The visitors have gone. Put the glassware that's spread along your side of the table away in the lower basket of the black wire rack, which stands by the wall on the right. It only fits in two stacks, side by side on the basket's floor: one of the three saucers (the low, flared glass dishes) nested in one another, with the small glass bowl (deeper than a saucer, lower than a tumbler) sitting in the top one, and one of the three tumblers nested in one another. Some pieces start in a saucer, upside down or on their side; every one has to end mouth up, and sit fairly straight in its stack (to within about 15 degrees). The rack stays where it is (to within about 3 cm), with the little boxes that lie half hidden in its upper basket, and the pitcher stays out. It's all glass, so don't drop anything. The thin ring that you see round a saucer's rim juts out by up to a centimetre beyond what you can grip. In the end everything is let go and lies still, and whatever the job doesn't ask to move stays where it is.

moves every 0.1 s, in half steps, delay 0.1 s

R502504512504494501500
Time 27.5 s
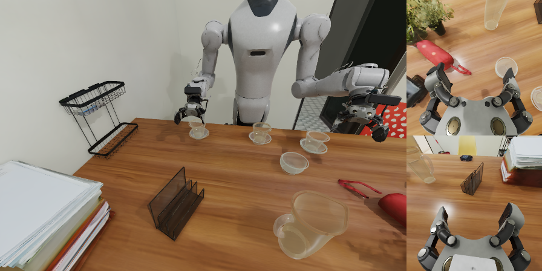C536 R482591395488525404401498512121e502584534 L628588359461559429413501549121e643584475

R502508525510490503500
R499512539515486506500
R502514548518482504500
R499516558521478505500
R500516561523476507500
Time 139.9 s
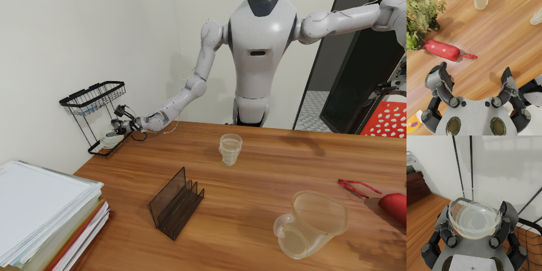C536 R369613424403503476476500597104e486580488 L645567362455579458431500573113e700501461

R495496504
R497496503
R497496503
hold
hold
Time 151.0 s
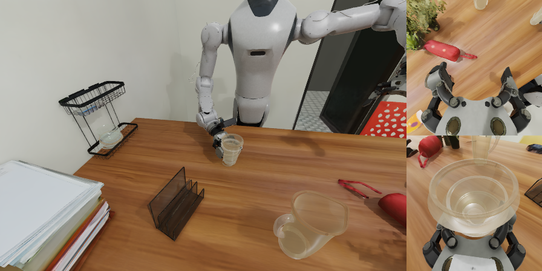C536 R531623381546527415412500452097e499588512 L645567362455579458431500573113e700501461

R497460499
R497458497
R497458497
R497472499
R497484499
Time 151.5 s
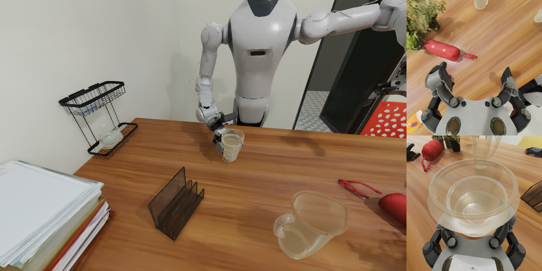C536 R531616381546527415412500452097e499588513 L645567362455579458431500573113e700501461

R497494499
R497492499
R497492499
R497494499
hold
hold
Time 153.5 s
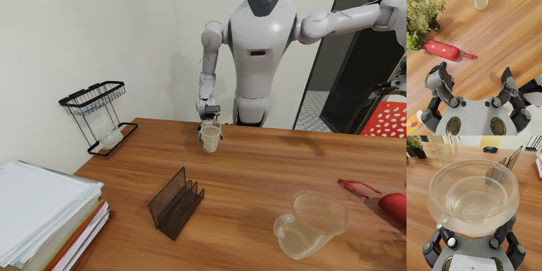C536 R505612394507525403400499492097e505584533 L645567362455579458431500573113e700501461

R439498538500530500490
R439496538500530500490
R439496538500530500490
R439496538499530503490
R439498538499528503490
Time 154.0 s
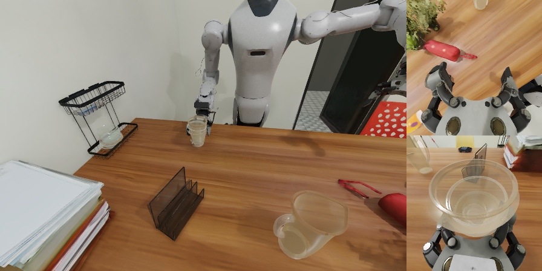C536 R488611403481524405402498519097e512582540 L645567362455579458431500573113e700501461

R438498536500528500490
R437496537500530500490
R438496536498530501490
R439496538498530501490
R437498539500530500490
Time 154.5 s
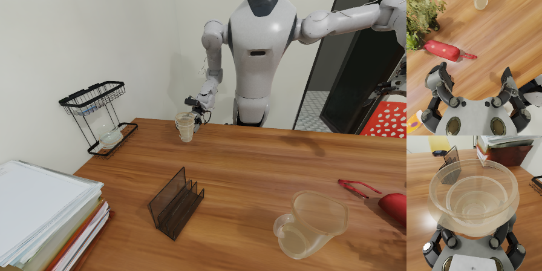C536 R472610412457523413410499544097e518580543 L645567362455579458431500573113e700501461

R437496537501530502490
R438496536501530502490
R438494534498530501490
R438492534498528501490
R436494535498528501490
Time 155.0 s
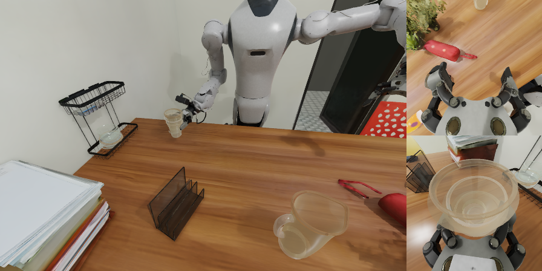C536 R455609422435522428426498567097e524581541 L645567362455579458431500573113e700501461

R436496535498530501490
R438496534499530503490
R438496534501530502490
R438494534500530500490
R438492534498530501490
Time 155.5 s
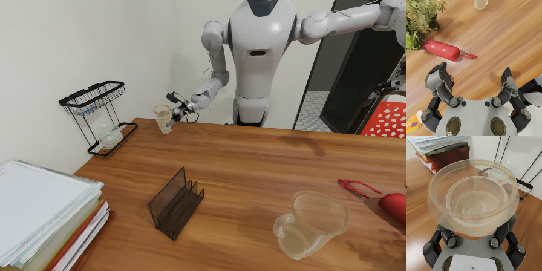C536 R439608432418521448446499584097e527583535 L645567362455579458431500573113e700501461

R438494534499530503490
R436496535499530503490
R437494532498528501490
R437492532500528500490
R435492533501530502490
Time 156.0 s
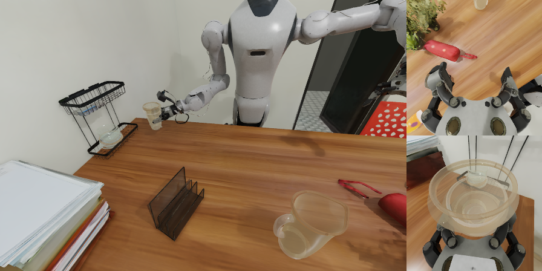C536 R423607442407521471470500596097e526586525 L645567362455579458431500573113e700501461

R435492531499528504490e496510438
R434494529499524504490e497508436
R433498527499522503490
R433498525499518503490
R429496520499514504490
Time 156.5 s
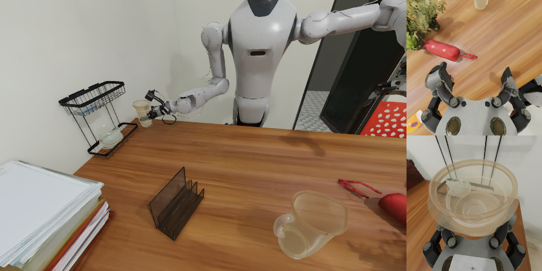C536 R406606450402519492492500600097e522588512 L645567362455579458431500573113e700501461

R428496519500510506490e471502453
R426498513500506506490e470500455
R428504512500504506490
R431506509
R442506509
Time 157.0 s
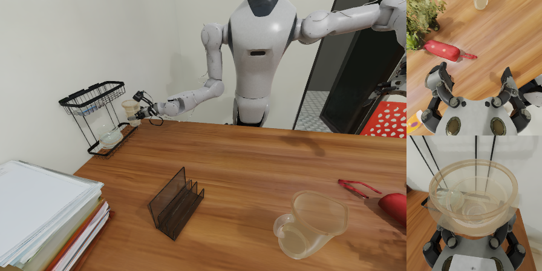C536 R389607454401515498498501600097e514589504 L645567362455579458431500573113e700501461

R458504506
R470510504
R477514502
R482516502501500497490
R485510501
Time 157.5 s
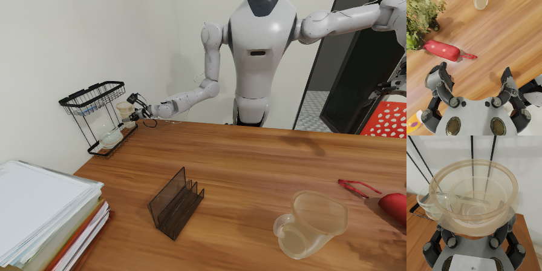C536 R380611455401515498498500600097e507589502 L645567362455579458431500573113e700501461

R487506500
R489508499
R491510499501500497490
R492510501
R492508501
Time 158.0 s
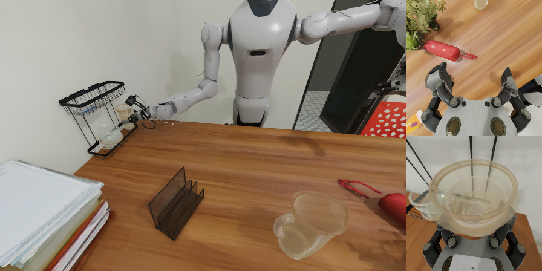C536 R378614455402517498498500600097e505588501 L645567362455579458431500573113e700501461

R494506500
R496500499
R497496499
R497496499
R497496499
R497496499
hold
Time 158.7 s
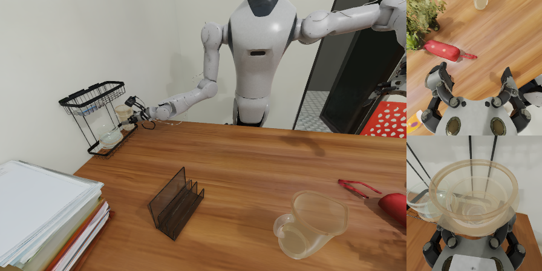C536 R377615456402518498499500600097e504588500 L645567362455579458431500573113e700501461

hold
R497504499501500497490
R494510500500500494490
R494512500500500494490
R492512501500500494490
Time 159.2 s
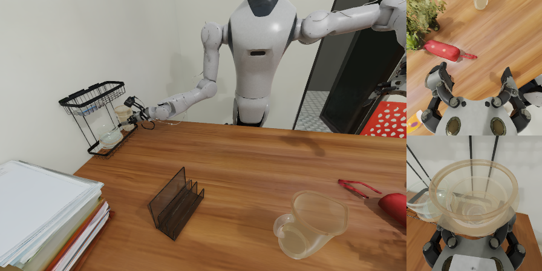C536 R377616456402520498498500600097e503588500 L645567362455579458431500573113e700501461

R494512500
R494510502499500496490
R494512502500500494490
R492512503
R494510500499500496490
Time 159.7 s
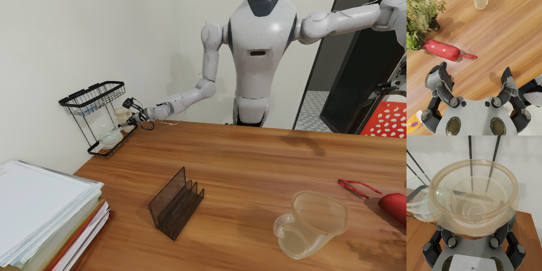C536 R375619456403524498498500600097e501588500 L645567362455579458431500573113e700501461

R494512502
R496510501
R499508503
R500510500
R500512500
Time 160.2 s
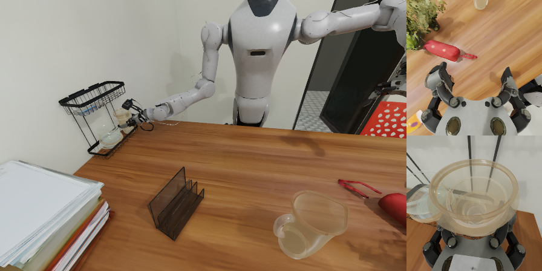C536 R374622456403525498498500600097e500587499 L645567362455579458431500573113e700501461

R500512500
R501512502
R501518502
R503518501
R500500500500500500490
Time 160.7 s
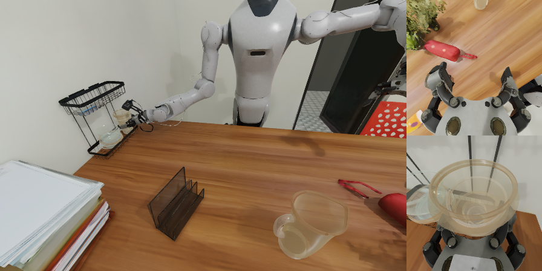C536 R373622455403524498498501600097e499587498 L645567362455579458431500573113e700501461

R500500500
hold
hold
R500502500500500500519
R500502500500500500519
R502502499500500500516
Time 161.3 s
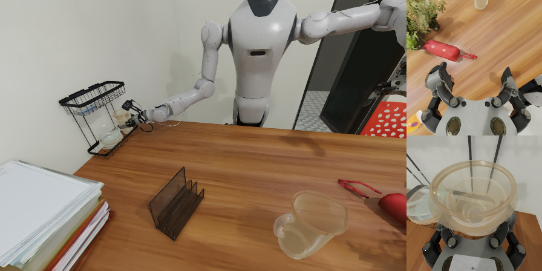C536 R373622455403523498498501600105e499587498 L645567362455579458431500573113e700501461

R504506499
R504506499
R503506501
R503504501
R513500500
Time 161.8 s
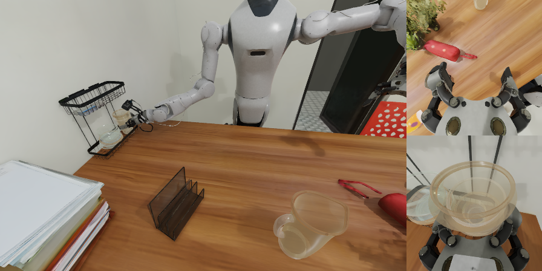C536 R373622455403523498498501600114e500587498 L645567362455579458431500573113e700501461

R523496500
R537494502
R541492503
R545492501
R545492501
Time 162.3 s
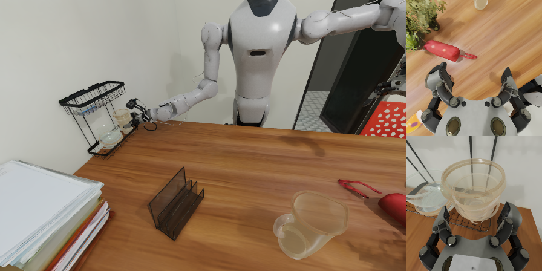C536 R380620455403523498498501600114e506588501 L645567362455579458431500573113e700501461

R546492503
R547492503
R551490501
R556490502
R537494502
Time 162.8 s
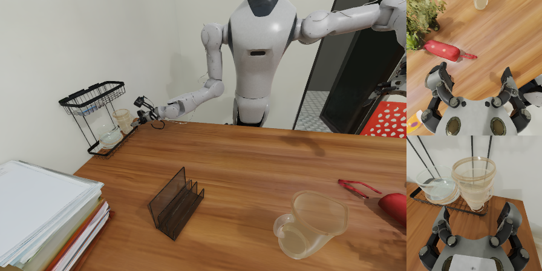C536 R392617456403523498498501600114e515589504 L645567362455579458431500573113e700501461

R530496502
R533492503
R534494501
R526496502
R522496503
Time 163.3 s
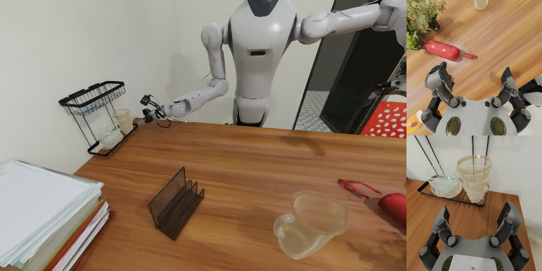C536 R400615456403523498498501600114e522589507 L645567362455579458431500573113e700501461

R518498502
R515498501
R515496501
R516496503
R516498503
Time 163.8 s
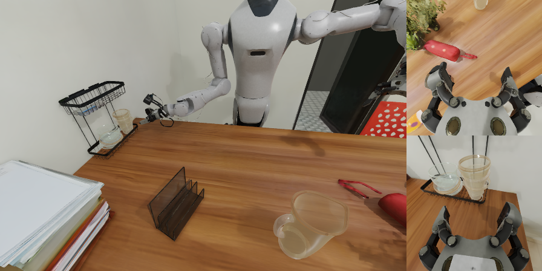C536 R405614456403523498498501600114e525588508 L645567362455579458431500573113e700501461

R510500503
hold
hold
hold
hold
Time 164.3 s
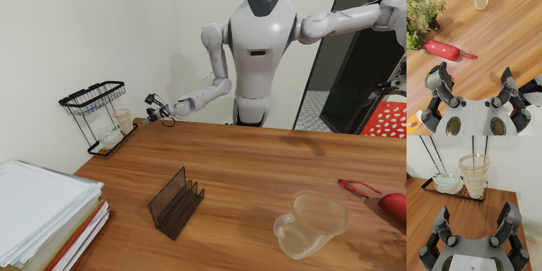C536 R406614456403523498498501600114e527588509 L645567362455579458431500573113e700501461

hold
hold
hold
hold
hold
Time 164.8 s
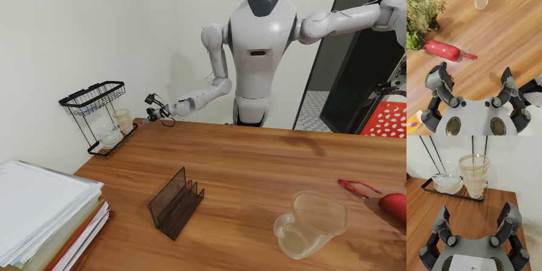C536 R406614456403523498498501600114e527588509 L645567362455579458431500573113e700501461

hold
hold
hold
hold
hold
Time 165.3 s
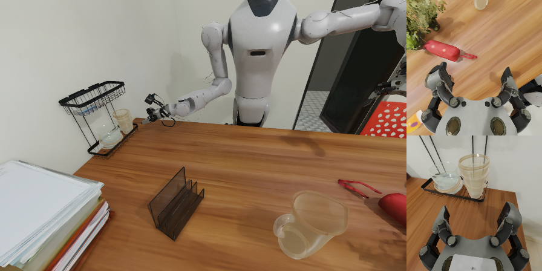C536 R406614456403523498498501600114e527588509 L645567362455579458431500573113e700501461

done
